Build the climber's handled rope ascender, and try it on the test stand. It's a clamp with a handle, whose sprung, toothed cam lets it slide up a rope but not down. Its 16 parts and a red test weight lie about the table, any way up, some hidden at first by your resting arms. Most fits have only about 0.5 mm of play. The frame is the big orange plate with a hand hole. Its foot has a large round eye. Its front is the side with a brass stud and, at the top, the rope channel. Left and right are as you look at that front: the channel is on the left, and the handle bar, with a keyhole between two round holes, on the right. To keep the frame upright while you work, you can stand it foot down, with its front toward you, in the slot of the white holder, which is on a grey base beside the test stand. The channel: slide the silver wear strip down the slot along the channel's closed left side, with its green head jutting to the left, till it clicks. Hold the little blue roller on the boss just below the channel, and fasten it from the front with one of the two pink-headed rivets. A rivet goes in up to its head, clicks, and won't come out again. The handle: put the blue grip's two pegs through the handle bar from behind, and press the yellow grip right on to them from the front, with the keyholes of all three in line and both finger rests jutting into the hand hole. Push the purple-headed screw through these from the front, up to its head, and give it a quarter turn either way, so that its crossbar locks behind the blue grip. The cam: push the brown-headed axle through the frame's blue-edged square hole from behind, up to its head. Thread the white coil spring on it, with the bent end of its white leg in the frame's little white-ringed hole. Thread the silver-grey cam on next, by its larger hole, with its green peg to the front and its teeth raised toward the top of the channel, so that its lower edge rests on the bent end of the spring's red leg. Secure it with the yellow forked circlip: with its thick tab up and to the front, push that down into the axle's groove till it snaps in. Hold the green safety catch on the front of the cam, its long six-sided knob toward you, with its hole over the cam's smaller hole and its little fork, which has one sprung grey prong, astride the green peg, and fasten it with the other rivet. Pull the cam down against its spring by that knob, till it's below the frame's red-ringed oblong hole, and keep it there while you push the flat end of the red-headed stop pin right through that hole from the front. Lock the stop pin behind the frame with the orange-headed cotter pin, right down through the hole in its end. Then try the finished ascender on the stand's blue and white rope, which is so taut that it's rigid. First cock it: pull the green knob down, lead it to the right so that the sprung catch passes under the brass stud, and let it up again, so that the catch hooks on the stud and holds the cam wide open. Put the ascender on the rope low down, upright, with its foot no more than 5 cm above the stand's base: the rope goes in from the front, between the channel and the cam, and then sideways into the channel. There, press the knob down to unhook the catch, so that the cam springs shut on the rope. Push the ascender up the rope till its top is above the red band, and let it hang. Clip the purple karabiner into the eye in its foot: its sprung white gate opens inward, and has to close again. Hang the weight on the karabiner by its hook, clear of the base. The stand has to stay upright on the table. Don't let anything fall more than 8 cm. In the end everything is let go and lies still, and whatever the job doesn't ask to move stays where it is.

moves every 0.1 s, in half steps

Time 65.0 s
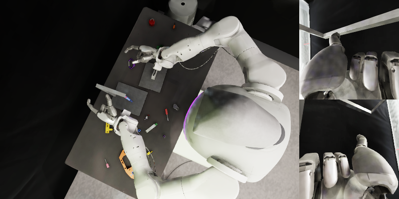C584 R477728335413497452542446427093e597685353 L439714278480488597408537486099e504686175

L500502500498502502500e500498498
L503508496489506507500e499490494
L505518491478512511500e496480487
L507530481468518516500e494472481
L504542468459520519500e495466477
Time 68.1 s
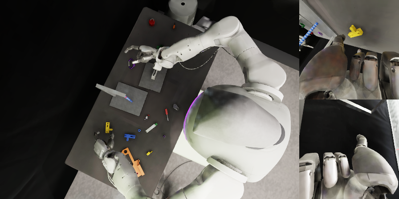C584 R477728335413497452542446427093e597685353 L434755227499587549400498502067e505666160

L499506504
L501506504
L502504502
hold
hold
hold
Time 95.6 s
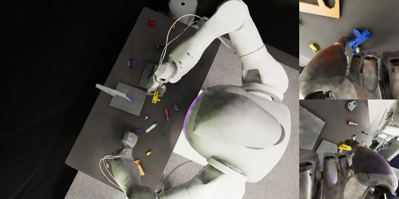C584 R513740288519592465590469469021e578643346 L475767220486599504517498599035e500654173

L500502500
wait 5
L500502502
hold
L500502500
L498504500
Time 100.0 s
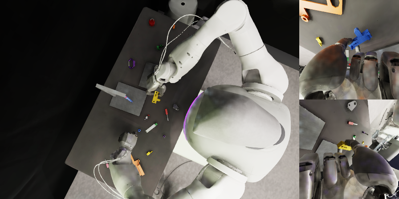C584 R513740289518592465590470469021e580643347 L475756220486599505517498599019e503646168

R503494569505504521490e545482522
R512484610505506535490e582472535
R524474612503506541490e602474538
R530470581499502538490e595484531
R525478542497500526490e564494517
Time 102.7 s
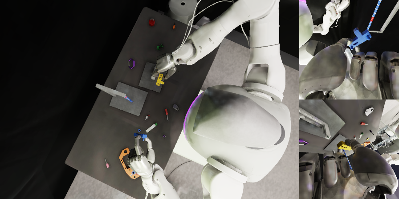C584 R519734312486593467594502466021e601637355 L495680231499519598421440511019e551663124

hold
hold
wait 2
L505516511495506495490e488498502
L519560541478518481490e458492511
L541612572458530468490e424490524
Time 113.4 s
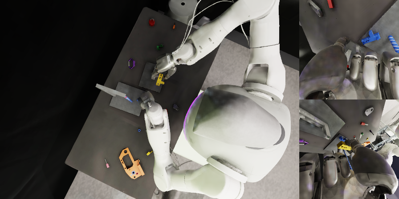C584 R519734312486593467594502466021e601637355 L506750280514599502423510564033e526715177

L549520438509486463500e570530443
L548518430507486465500e575524439
L542512423506486467500e579514438
L539510420506486471500e579506438
L537508420503486474500e575496439
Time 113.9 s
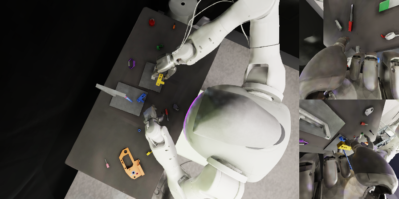C584 R519734312486593467594502466021e601637355 L516752262540591512422528555033e545720162

L535504420503488476500e570488443
L530502425503490480500e563484448
L527500435500490486500e554482457
L523498449497492490500e541482465
L517498462499496492500e527484475
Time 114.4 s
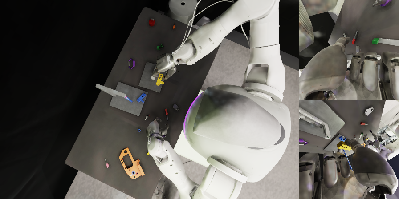C584 R519734312486593467594502466021e601637355 L524752243554582518422540548033e561715150

L509498477e516490486
L503500492e506498497
hold
hold
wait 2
L498500500500496500500e504500501
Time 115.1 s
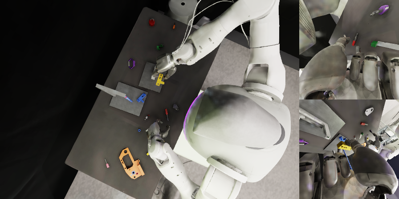C584 R519734312486593467594502466021e601637355 L525752241555582518422541548033e563714148

L488502496502490500500e514500498
L477506491508480503500e527496493
L466510485511470508500e540490487
L457512474511464510500e548486486
L447512457508458513500e556482485
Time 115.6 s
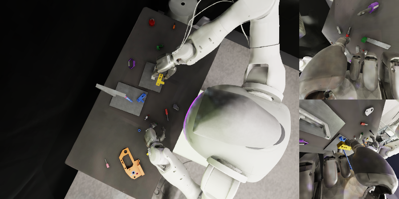C584 R519734312486593467594502466021e601637355 L515754236542583537410532529033e573712145

L440514438508454517500e563474482
L438512417505452521500e565468480
L439508399501452522500e567462483
L443502382497452526500e567456483
L451494370492456529500e565448484
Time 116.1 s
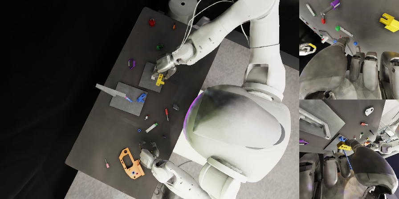C584 R519734312486593467594502466021e601637355 L499755210502587549402510486033e590702141

L461486366490462531500e560446486
L471476367488468531500e554444489
L480470374484472530500e545446492
L486466391484478526500e537452495
L491466412487484521500e529460496
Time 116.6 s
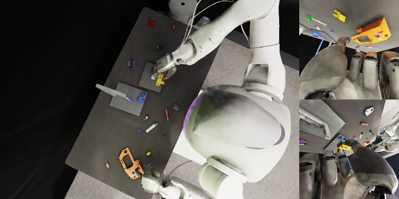C584 R519734312486593467594502466021e601637355 L492748177466588533410480461033e602689138

L496474437488490517500e521468497
L500484466493496509500e510482497
L502494488e504494501
hold
hold
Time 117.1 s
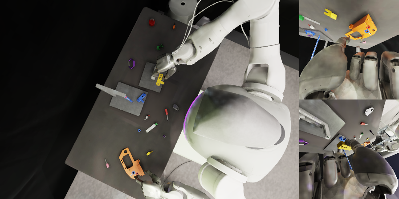C584 R519734312486593467594502466021e601637355 L492745171460587528413473459033e605685138

hold
hold
L498504502500498500517
L496506501500498500517
L496506501500500500507
L496506501
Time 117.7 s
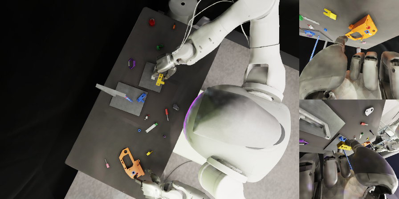C584 R519734312486593467594502466021e601637355 L492746171460587528413473459048e604686138

L496506501
L497506504
L497506504
L496506501
L496506501
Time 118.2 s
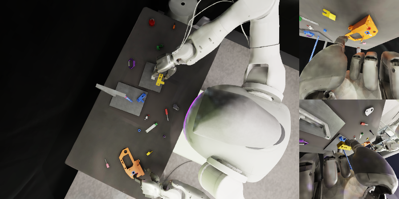C584 R519734312486593467594502466021e601637355 L491748172460587528413473459048e603687138

L496506501
L496506501
L498506502
L498506502
L498504502
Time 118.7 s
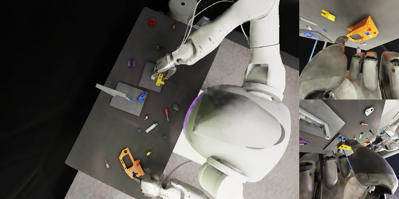C584 R519734312486593467594502466021e601637355 L490749172460587528413473459048e602688138

hold
hold
hold
L500510502500500500477
L499520504500500498477
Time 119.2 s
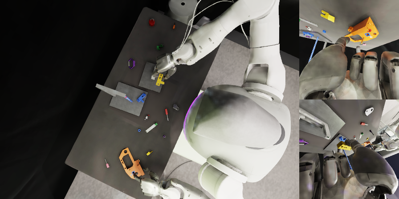C584 R519734312486593467594502466021e601637355 L490751172460587528413473459030e601689138

L497520504500500498493
L497518504500500498500
L500512502
L500510502
L497514504500500498500
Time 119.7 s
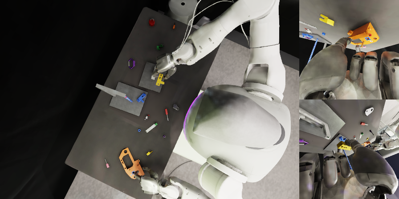C584 R519734312486593467594502466021e601637355 L490755173461588528413474459025e600691138

L497514504
L500512502
L500510502502500498500
L498508502
L500506502
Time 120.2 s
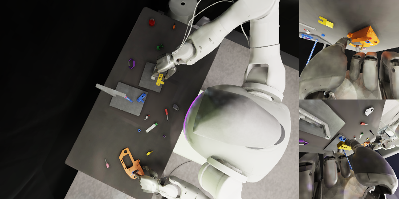C584 R519734312486593467594502466021e601637355 L489758174462588529412476458025e598693138

L500506502
L498506502
L498506502
L500506502
L500506502
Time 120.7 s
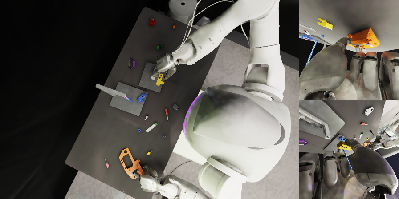C584 R519734312486593467594502466021e601637355 L489759174462588529412476458025e598694138

L498506502
L498504502
L500504502
L500506502
L498506502
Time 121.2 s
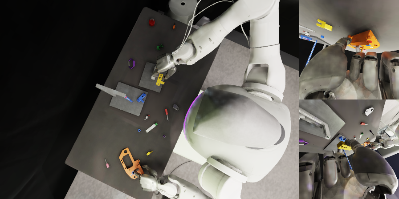C584 R519734312486593467594502466021e601637355 L489761174462588529412476458025e597695139

L498506502
L497506504
L500504502
hold
Le495494493
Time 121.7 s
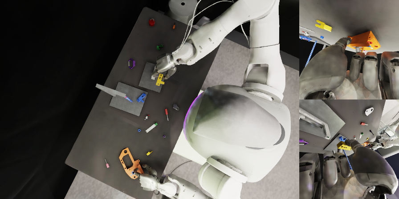C584 R519734312486593467594502466021e601637355 L488762175462588529412476458025e597695139

Le495494493
hold
hold
hold
L500502500500500500474
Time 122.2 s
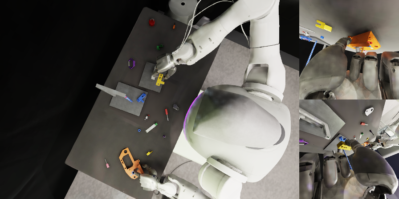C584 R519734312486593467594502466021e601637355 L488762175462588529412476459019e596695138

L500502500500500500474
L500500500500500500488
L500500500500500498488
L500500500500500498488
hold
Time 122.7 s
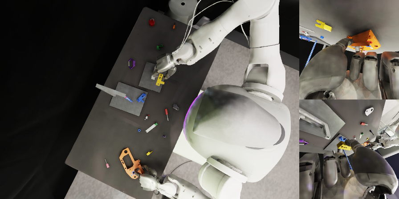C584 R519734312486593467594502466021e601637355 L488762175463588529412477458014e596694138

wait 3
L500478502
L500456502
L500448498
L500448498
L500472500
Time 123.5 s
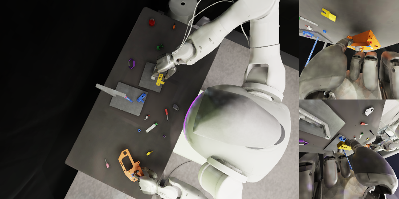C584 R519734312486593467594502466021e601637355 L488751175463588530412477459014e598690136

L498494500
hold
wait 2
L500496512500504500490
L501496524500510500490
L501496526498512500490
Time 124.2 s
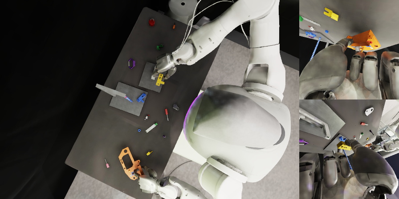C584 R519734312486593467594502466021e601637355 L488751178465588531410477462014e597690136

L500496528498512498490
L502496529500512498490
L502496529500512498490
L500496518500508498490
L499496520500508500490
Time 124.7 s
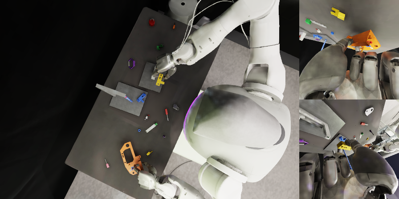C584 R519734312486593467594502466021e601637355 L489750184470589533407479471014e594689134

L501496526500510500490
L502496529500512498490
L502494529500512498490
L500494528500512498490
L500496528500512498490
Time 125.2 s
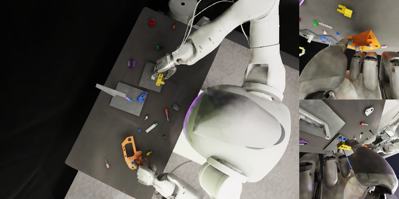C584 R519734312486593467594502466021e601637355 L489749190474590536404481480014e590689132

L502498518500508498490
L502496518500508498490
L501496526500510498490
L500496528502512500490
L500494528502512500490
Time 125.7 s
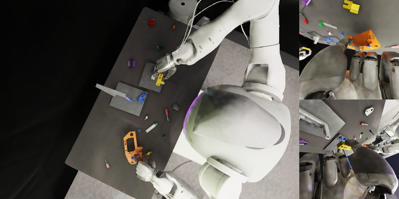C584 R519734312486593467594502466021e601637355 L489748197480590539402482490014e586689131

L500494528500512498490
L502496529500512498490
L502498518500508498490
L499496520500508498490
L501496526500510498490
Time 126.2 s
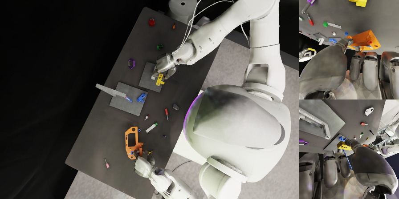C584 R519734312486593467594502466021e601637355 L490747204486590540401485499014e580690130

L502496529500512498490
L500494528500512500490
L500494528500512500490
L502496529500512498490
L502498518500508498490
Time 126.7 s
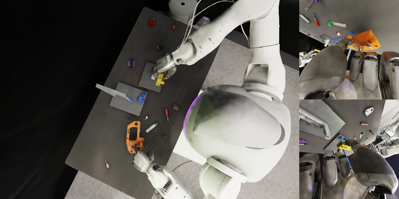C584 R519734312486593467594502466021e601637355 L490746211491591542401486509014e574691129

L500496518500508498490
L501496524500510498490
L500496528500512500490
L500496528500512498490
L500494528500512498490
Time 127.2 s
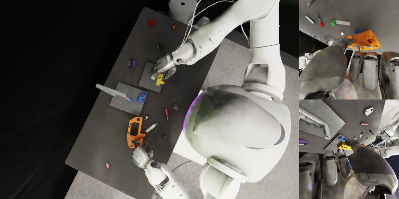C584 R519734312486593467594502466021e601637355 L490746217497591542402488518014e568691129

L502494529500512498490
L502496518500508498490
L500496518500508500490
L501496524500510498490
L500496528500512498490
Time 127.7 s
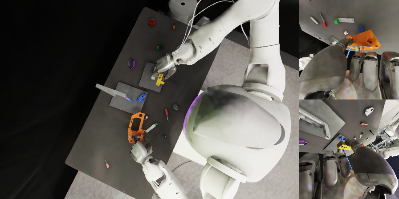C584 R519734312486593467594502466020e601637355 L491745223502591542404490526014e561692130

L500496528500512498490
L502494529500512498490
L502494529500512500490
L500496518502506500490
L500496518502506498490
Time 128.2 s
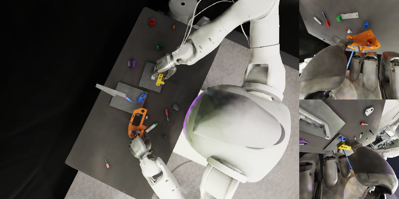C584 R519734312486593467594502466020e601637355 L491744229507591542407491535014e555693132

L501496524500510498490
L501496526500512498490
L500496528500512498490
L500494528500512498490
L500494528500512498490
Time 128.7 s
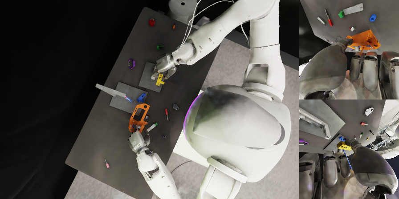C584 R519734312486593467594502466020e601637355 L491743237515590540411494546014e548696135

L499496520500508500490
L500496518500508500490
L503496525500510498490
L500494528502512498490
L500494528502512498490
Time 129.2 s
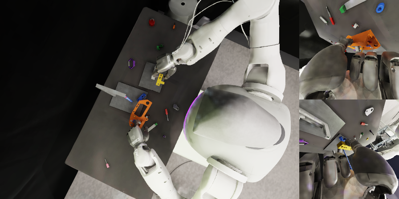C584 R519734312486593467594502466020e601637355 L492742243520590539416495554014e543699139

L500494528500512498490
L502494529500512498490
L501496520500506500490
L500496518500506500490
L501496524500510498490
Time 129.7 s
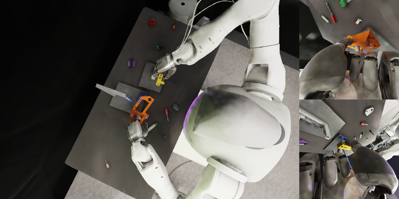C584 R519734312486593467594502466020e601637355 L492741249524590537421497561014e539703145

L500496528502512498490
L500496530502512498490
L502494529500512498490
L501494524500510498490
L500496518500508500490
